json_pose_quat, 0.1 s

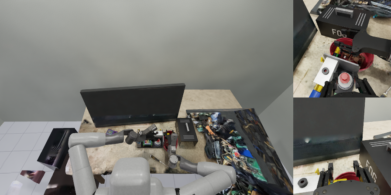R 478 -256 153, 99 -7 -12, -7 -100 0, 45. L 424 -139 176, 33 -75 -57, -91 -41 0, 33. Camera -82 -40 1149, 70 -2 -72, -2 -100 1
{"right": {"position": [0.478, -0.256, 0.153], "rotation": [0.022, 0.748, -0.025, 0.663], "gripper": 0.045}, "left": {"position": [0.424, -0.139, 0.176], "rotation": [0.254, 0.742, -0.482, 0.390], "gripper": 0.033}}

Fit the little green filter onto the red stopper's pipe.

{"right": {"rotation": [0.021, 0.748, -0.025, 0.663], "gripper": 0.044}, "left": {"position": [0.425, -0.141, 0.162], "rotation": [0.254, 0.742, -0.482, 0.389], "gripper": 0.032}}
